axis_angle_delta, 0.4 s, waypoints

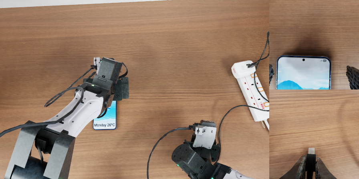R 219 -170 24, 79 -16 -59, -18 -98 3, 11. L 390 112 37, 47 -2 -88, -3 -100 1, 89. Camera 44 44 906, 35 -2 -93, -6 -100 0

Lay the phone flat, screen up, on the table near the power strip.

right position: 0.3 0.0 1.1; rotation: 0.14 -0.94 -0.30 3.4; gripper: 0.0
left position: -0.5 0.8 -1.7; rotation: 0.50 0.87 0.00 1.8; gripper: 8.9
